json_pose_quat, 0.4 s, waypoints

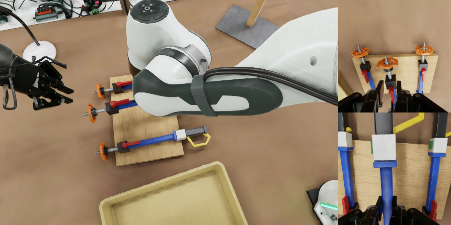R 457 7 139, -1 12 -99, -100 -2 1, 18. L 475 216 232, -4 -39 -92, 99 -11 0, 26. Camera 156 3 778, 35 -8 -93, -24 -97 0
{"right": {"position": [0.457, 0.007, 0.139], "rotation": [0.039, -0.713, 0.699, 0.043], "gripper": 0.018}, "left": {"position": [0.475, 0.216, 0.232], "rotation": [0.134, 0.729, 0.654, -0.149], "gripper": 0.026}}

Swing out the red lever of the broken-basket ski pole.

{"right": {"position": [0.457, 0.005, 0.078], "rotation": [0.042, -0.672, 0.738, 0.040], "gripper": 0.000}, "left": {"position": [0.469, 0.127, 0.190], "rotation": [0.147, 0.723, 0.656, -0.158]}}
